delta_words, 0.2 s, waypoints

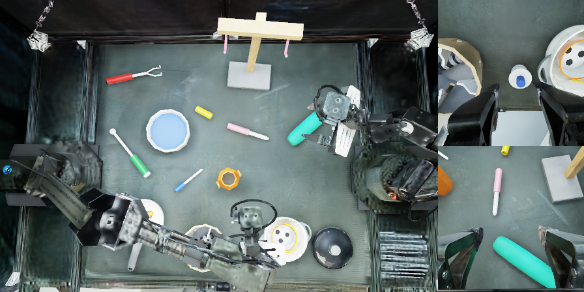R 203 679 137, -62 76 17, 26 0 97, 64. L 50 739 -178, -3 100 3, 100 3 7, 39. Camera 843, -3 99 11, 100 3 0

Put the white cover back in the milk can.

R right 0 tipaway 0 open 1 L right 4 up 8 near 13 tipnear 1 ccw 5 tipright 2
